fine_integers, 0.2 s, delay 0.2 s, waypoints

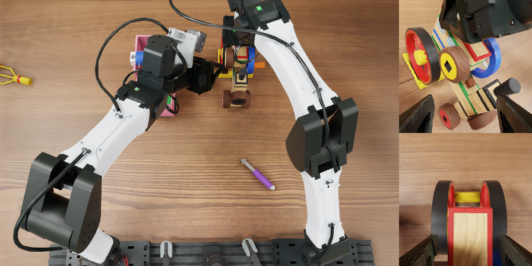R 527 -86 170, 48 -1 -88, -4 -100 -1, 52. L 427 -6 195, 54 -69 -49, -52 -72 46, 53. Camera 20 23 905, 32 0 -95, -2 -100 -1
52682,-8553,17027,30414,-569,7690,5238,42689,-563,19544,22092,-4025,9871,5261

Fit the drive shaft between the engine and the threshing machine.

50682,-8523,21027,30412,-592,7750,5336,43696,-78,20044,22209,-4094,9851,4380
